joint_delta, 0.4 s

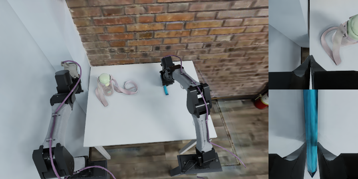R joints 13 137 111 -42 4 8, 509 -198 23, 39 2 -92, 7 -100 1, 19. L joints 4 81 69 -22 3 2, 410 331 235, 83 1 -56, 1 -100 0, 0. Camera -98 46 1001, 51 -2 -86, -6 -100 -1

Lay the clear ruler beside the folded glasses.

R499503498504492493481
